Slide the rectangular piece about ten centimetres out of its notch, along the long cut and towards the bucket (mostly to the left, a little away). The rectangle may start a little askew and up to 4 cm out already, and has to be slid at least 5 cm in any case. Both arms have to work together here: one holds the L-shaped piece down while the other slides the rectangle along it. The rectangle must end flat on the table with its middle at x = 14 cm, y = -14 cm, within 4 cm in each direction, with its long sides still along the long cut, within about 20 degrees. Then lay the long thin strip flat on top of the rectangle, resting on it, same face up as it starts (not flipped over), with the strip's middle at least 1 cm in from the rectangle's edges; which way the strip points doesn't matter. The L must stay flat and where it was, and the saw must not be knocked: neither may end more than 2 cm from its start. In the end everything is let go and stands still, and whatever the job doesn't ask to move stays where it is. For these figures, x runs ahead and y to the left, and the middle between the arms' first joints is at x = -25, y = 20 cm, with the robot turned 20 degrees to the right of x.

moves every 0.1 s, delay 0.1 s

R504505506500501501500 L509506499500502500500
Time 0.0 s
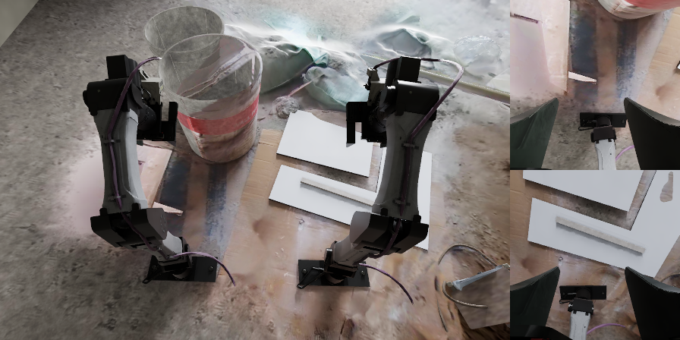C558 R572650368502589546600499497087 L433651371500589545600501499087

R509509512501502503500 L518511497500505500500
R515516520501504505495 L529515496501507500487
R517519525501504507495 L536513494504508500487
R516520526502504508500 L537512492504507500492
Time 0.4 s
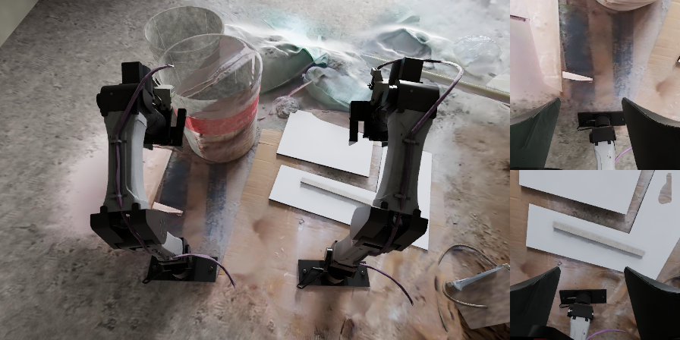C558 R575654372502589546600501493084 L439657371503591542600500492078

R516521527502504509500 L537513492504507500490
R515520526503504509500 L536515493503506500490
R515520527503504509500 L536516493503506500495
R509513518502503508500 L523509495503503499500
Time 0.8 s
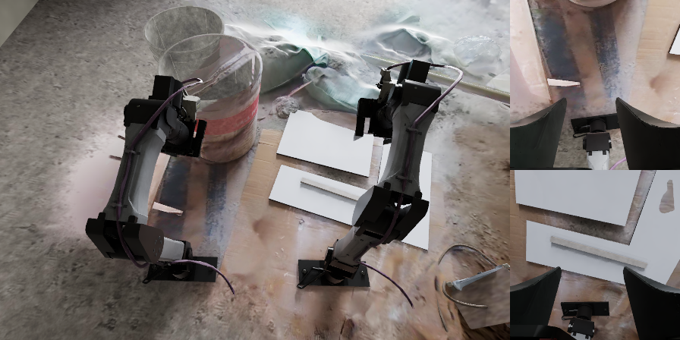C558 R583662382499588548599508488083 L454665368509591541598500478065

R509513519502504508492 L523508496503503499490
R512514523503504509493 L528510497504505499490
R516518528503506509500 L536515496504507499495
R511514520502504508500 L524509496503504499500
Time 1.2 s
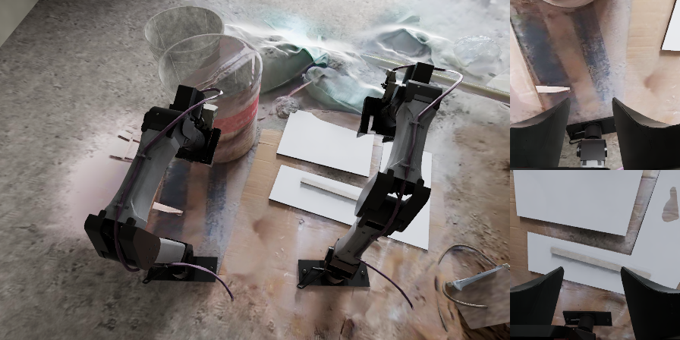C558 R587668389495588548598514484076 L464671367513591540596500470056

R511511521503505508500 L524508497503504499490
R513509525505505508500 L529510500504505499490
R518513530505506509500 L537515499503507499494
R513507523505505507500 L525511499502504499500
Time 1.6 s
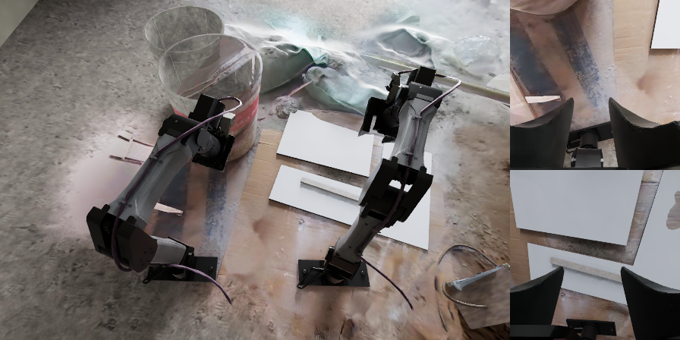C558 R591676395491588548595521479076 L473675366517590541593500462046

R513503524506505506492 L525513502501504500491
R515501528507505506492 L529516504501505500491
R519507533506506508495 L537520504501508500495
R515506524505505507500 L526515502500505500500
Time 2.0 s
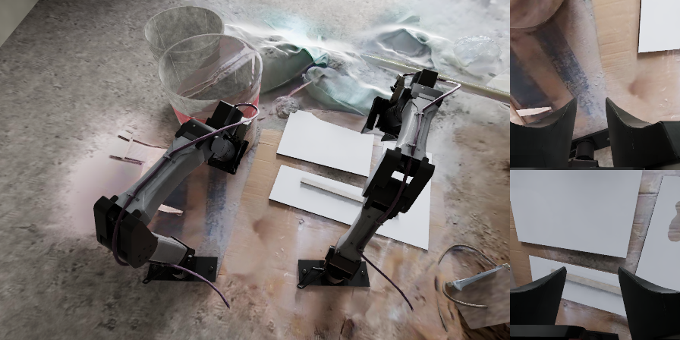C558 R596681402489586550593527475069 L483681367520590540589500455038

R515506525505505507500 L526514504500505500490
R516503528507505507500 L531515507501506499490
R520506534507506507500 L538519508501508500495
R515505524505505506500 L527514504501505500500
